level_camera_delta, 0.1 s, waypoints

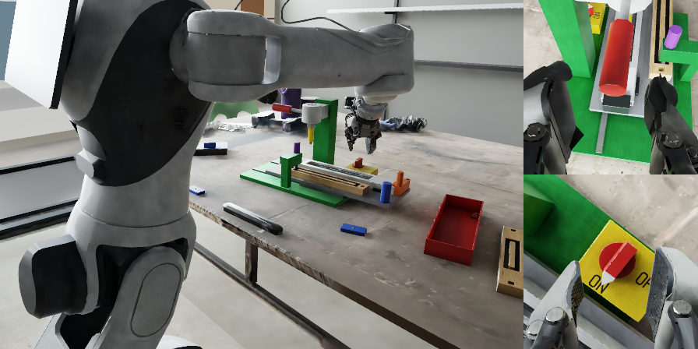R 295 345 1126, 1 85 53, 100 0 -3, 45. L 24 210 1220, 80 35 -48, -52 0 -86, 45. Camera 445, 0 36 93, 100 0 0

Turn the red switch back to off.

R499528499499500500501 L500500500500500500501
